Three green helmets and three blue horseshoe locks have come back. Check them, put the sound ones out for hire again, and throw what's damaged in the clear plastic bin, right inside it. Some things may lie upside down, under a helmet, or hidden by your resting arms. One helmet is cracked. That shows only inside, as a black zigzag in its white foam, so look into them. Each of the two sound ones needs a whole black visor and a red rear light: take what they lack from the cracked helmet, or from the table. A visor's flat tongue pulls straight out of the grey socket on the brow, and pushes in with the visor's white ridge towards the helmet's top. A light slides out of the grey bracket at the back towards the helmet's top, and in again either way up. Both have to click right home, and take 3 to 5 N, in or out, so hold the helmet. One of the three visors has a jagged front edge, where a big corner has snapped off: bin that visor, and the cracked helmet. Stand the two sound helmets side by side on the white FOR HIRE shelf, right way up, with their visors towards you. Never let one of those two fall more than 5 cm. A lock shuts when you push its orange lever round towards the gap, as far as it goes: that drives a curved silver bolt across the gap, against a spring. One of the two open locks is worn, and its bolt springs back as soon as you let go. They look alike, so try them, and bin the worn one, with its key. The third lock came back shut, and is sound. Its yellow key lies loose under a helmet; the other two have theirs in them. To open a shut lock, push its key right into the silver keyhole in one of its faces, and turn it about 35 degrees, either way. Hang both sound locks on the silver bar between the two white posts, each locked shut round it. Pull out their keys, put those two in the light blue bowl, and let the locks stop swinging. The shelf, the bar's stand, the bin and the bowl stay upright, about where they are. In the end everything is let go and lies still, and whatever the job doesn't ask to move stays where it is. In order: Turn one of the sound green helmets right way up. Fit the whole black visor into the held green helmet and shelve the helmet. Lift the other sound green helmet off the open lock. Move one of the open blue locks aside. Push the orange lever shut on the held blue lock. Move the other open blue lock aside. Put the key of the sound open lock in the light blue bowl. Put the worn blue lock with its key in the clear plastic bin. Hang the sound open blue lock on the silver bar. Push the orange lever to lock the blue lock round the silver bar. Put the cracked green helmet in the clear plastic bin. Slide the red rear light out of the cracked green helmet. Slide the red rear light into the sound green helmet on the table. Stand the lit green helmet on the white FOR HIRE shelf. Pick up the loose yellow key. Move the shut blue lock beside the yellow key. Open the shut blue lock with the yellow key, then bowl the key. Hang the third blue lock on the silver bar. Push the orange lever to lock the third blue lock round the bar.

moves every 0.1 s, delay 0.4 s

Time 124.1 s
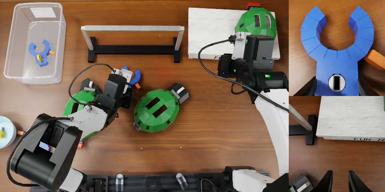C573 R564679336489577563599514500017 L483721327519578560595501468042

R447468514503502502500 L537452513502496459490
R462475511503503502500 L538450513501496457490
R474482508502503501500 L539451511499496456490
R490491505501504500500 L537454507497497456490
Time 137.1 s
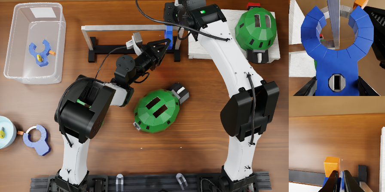C573 R526675377482575564598517507009 L522687355577496564502400491042

R495462482505497504500 L493504508496495499490
R495468485504497504500 L490506511494493499490
R494472487504497504500 L490506511494493499490
R493473487503497504500 L490506511494493498490
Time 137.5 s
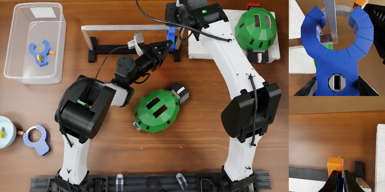C573 R528674375485576563599515505009 L524686353580495560502401488042

R494473487503497504500 L490506510495494498490
R494473488504497505500 L491507509496494499490
R493472489505497505500 L492509508497495499490
R494474490504497504500 L494513506497496500490
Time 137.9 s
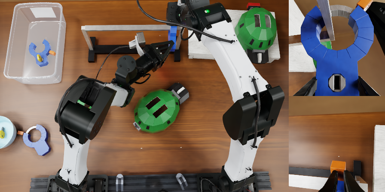C573 R528671374485576564599515505009 L525686353580495559502401488042

R494481493503498504500 L495517505497497500490
R494492496501498503500 L495519504498498500490
R494499498 L496521504498498500490
R496502499 L496525504496498501490
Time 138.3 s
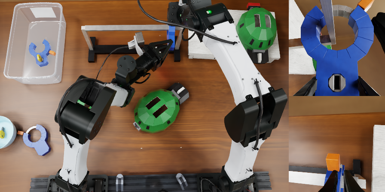C573 R529668373485574565599516506009 L524686354579495562501401490042

R498502499 L496527504495498502490
L496525504495498502490
L496525504495498502490
L496525504495498502490
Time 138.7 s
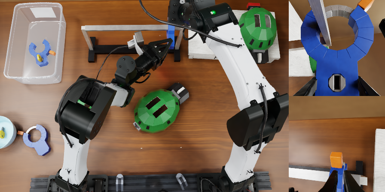C573 R528664372481573566598518508009 L523684354578492562500401488042

L496525504495498502490
L497521503496499501490
L498513501
L499505500
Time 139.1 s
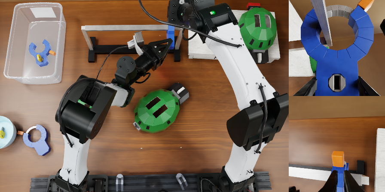C573 R527665372481573566598518508009 L523685354578493562500401488042

hold
hold
hold
hold
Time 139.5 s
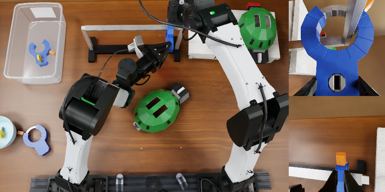C573 R527665371481573566598518508009 L523691355577496563501400492042

hold
L499501500500500500533
L499501500500500500533
L500501500500500501527
L500503500
L500503500
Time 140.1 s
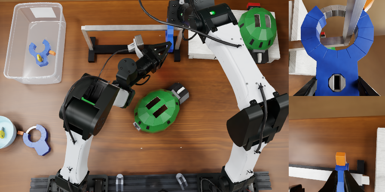C573 R527665371481573566598519508009 L523691355577495563501400492045

L500503500
L500503500
L499503499
L498503499
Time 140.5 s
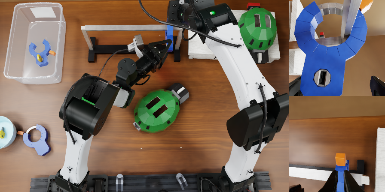C573 R527665371481573566598519508009 L523690354577495563501400491074

L495504496
L493506494
L489507491
L487507488
L483504483
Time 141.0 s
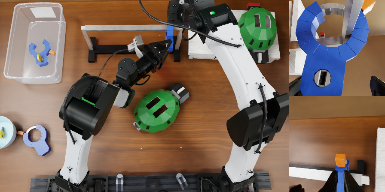C573 R527665371481573566598519508009 L523690355577495563501400491074

L479500479
L473495474500502505500
L468486471502503510500
L463480468504505519500
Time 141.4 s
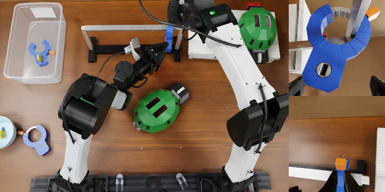C573 R527665371481573566598519508009 L520692353576496564502400492074

L461481466505506526500
L461481464508508529500
L463481465511510530500
L464484466511510531500
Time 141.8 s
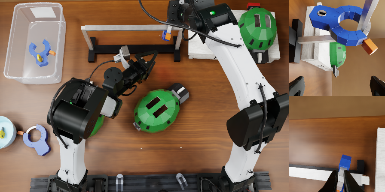C573 R527665371481573566598519508009 L509697346575508565511401499074

L464487468511511531500
L462487469511511533460
L459486471511511534460
L456480476513511537480
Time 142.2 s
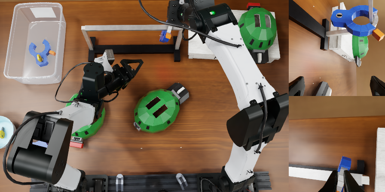C573 R527665371481573566598519508009 L494695336571536560541409505074

L451477481515511540500
L447480481514511542500
L443484481512510543500
L441486480511510544500
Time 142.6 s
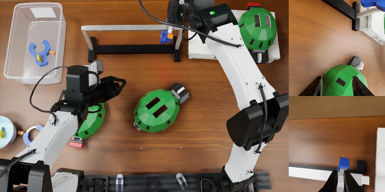C573 R527665371481573566598519508009 L479697321560562550570428505035

L440487479509509545500
L447494482505508540500
L454500486501507534500
L468505493498505523500
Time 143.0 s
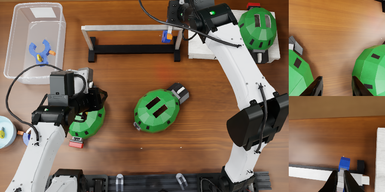C573 R527665371481573566598519508009 L463694310537580547592461494034

L479506497496503515500
L489504499498502508500
L493501501499500504500
L496497502
